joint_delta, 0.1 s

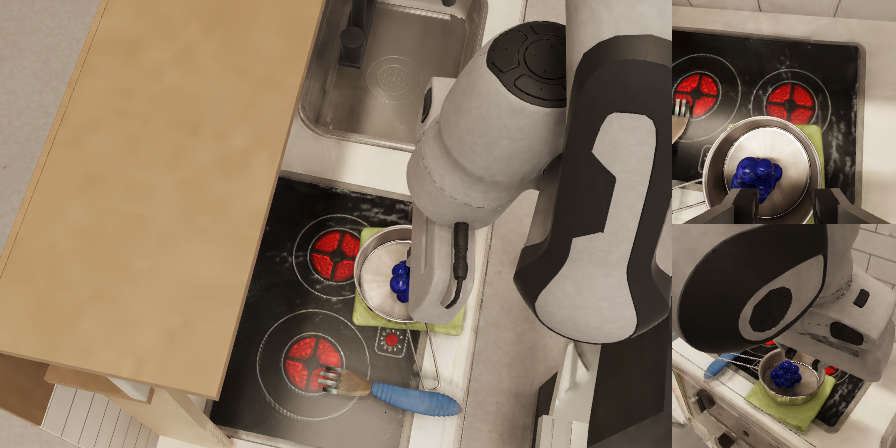R joints -23 22 9 -170 -8 201 31, 318 -38 82, 19 7 -98, 13 -99 -4, 31. Camera 332 261 808, 8 -37 -92, -98 -21 0

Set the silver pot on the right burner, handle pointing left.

R372514544496421513549498
